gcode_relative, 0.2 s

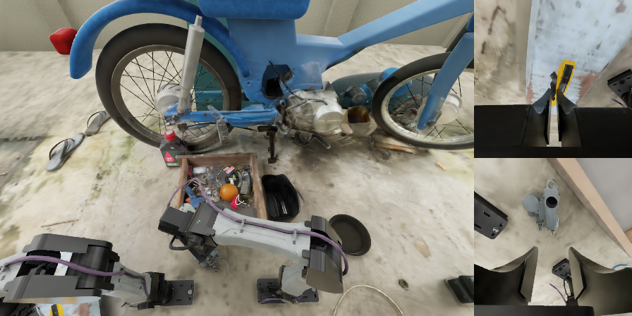R 107 52 153, 25 12 -96, 72 -69 10, 46. L -60 487 140, 3 5 -100, 69 -73 -2, 7. Camera -91 -12 820, 64 -4 -76, -2 -100 3

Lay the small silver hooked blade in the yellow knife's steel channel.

T1 G91 G1 X0.0 Y0.0 Z0.0 A0.0 B0.0 C0.0 S46.1
T2 G91 G1 X0.4 Y-0.5 Z-0.5 A0.1 B-0.2 C-1.0 S0.0
